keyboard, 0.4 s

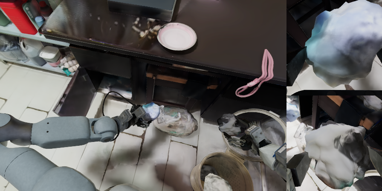R 357 630 206, -31 58 76, 79 -28 54, 80. L 26 817 331, 61 62 49, 56 10 -82, 93. Camera 1195, 0 88 48, 100 0 0

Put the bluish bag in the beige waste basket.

R> x40 L> d75 r20 s52 k3 e5 x33
